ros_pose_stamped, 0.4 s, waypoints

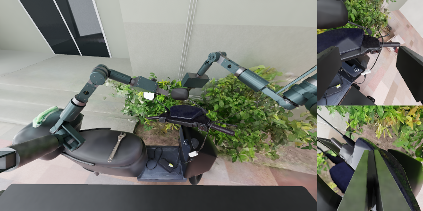R 721 -210 1175, 24 24 -94, 20 -96 -19, 0. L 530 -20 1304, 16 -85 -50, -72 -44 53, 61. Base. Camera 108 -1 1624, 72 0 -70, 0 -100 1
right_pose: {position: {x: 0.7210, y: -0.2104, z: 1.1747}, orientation: {x: -0.982, y: -0.085, z: -0.131, w: 0.110}}
right_gripper: {position: 0.0000}
left_pose: {position: {x: 0.5302, y: -0.0197, z: 1.3039}, orientation: {x: 0.808, y: -0.309, z: 0.264, w: 0.427}}
left_gripper: {position: 0.0610}
base: {forward: 0.0000, left: 0.0000, turn_left: 0.000}

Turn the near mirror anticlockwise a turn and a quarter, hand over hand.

right_pose: {position: {x: 0.7198, y: -0.2075, z: 1.1754}, orientation: {x: -0.982, y: -0.085, z: -0.131, w: 0.110}}
left_pose: {position: {x: 0.5309, y: -0.0188, z: 1.3053}, orientation: {x: 0.808, y: -0.308, z: 0.265, w: 0.426}}
left_gripper: {position: 0.0616}
base: {forward: 0.0000, left: 0.0000, turn_left: 0.001}
